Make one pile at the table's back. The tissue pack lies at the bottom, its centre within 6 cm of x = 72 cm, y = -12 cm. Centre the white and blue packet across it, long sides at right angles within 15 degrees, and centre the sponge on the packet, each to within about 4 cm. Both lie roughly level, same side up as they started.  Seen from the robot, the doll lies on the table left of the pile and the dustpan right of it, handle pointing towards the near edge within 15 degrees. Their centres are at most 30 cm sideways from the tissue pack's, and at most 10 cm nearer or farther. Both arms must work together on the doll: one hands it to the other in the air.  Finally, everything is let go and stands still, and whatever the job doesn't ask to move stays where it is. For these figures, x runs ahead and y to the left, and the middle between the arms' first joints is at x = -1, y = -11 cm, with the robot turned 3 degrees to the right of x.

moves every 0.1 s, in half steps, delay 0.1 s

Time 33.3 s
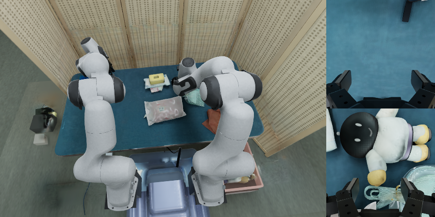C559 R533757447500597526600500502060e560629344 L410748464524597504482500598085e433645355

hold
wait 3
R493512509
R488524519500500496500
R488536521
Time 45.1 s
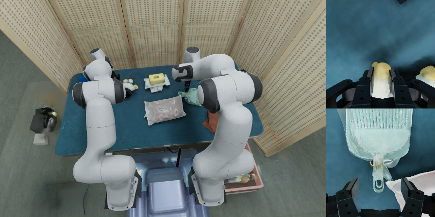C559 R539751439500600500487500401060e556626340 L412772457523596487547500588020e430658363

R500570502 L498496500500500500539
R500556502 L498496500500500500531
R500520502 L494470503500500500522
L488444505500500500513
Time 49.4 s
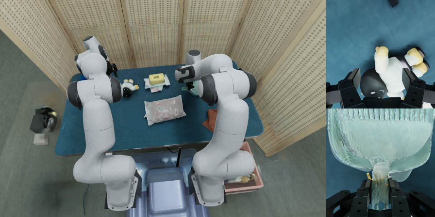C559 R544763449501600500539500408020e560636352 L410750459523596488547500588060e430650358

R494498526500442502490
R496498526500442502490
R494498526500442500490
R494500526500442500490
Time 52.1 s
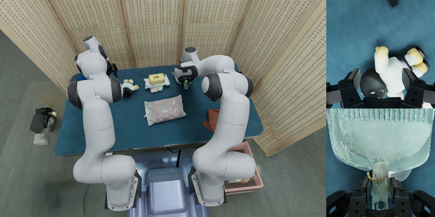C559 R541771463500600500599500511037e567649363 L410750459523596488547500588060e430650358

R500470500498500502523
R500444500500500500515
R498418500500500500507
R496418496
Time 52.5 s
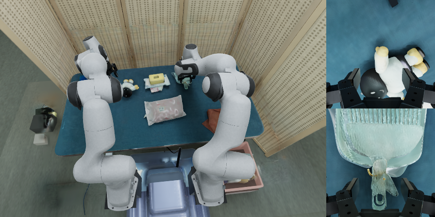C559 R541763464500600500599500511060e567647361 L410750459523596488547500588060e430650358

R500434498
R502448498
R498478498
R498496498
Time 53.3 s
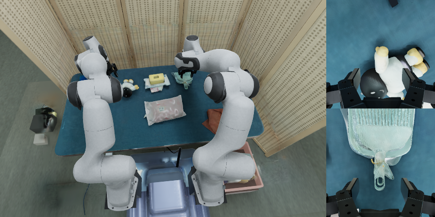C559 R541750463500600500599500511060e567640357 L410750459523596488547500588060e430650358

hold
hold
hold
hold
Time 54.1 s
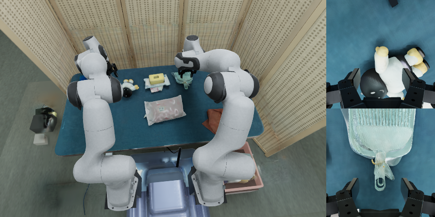C559 R541750463500600500599500511060e567641357 L410750459523596488547500588060e430650358

hold
hold
hold
hold
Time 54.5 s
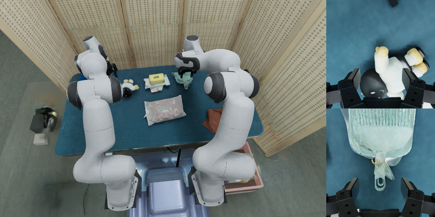C559 R541750463500600500599500511060e567641357 L410750459523596488547500588060e430650358

done
